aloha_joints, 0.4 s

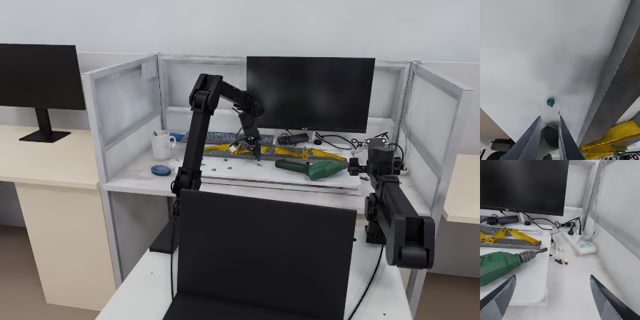R joints 6 2 2 -4 5 -6, 243 -293 111, 99 2 -11, 3 -99 11, 88. L joints -20 110 88 -57 13 -117, 365 125 40, 4 -28 -96, 99 11 1, 21. Camera -964 -97 593, 90 20 -39, 22 -98 1
[-0.353, 1.921, 1.531, -1.000, 0.235, -2.042, 0.23, 0.108, 0.034, 0.032, -0.078, 0.079, -0.104, 1.00]

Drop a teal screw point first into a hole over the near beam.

[-0.350, 1.930, 1.491, -0.953, 0.238, -2.041, 0.25, 0.108, 0.034, 0.032, -0.078, 0.079, -0.104, 1.00]
